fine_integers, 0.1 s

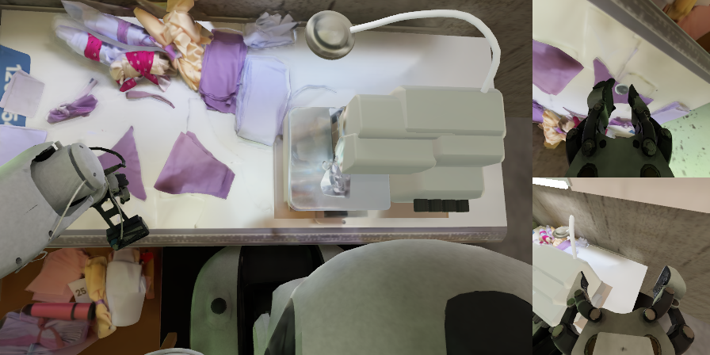R 354 -441 337, 88 39 -27, 40 -92 -1, 121. L 248 418 53, 1 -1 -100, -42 91 -1, 21. Camera 159 190 859, 13 -12 -98, -6 -99 11
35407,-44077,33734,-22737,-4648,-17211,12060,24763,41762,5253,-6811,30600,-136,2080

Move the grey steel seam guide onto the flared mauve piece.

35407,-44077,33734,-22737,-4648,-17212,12060,23484,44724,5114,-5424,30890,40,0
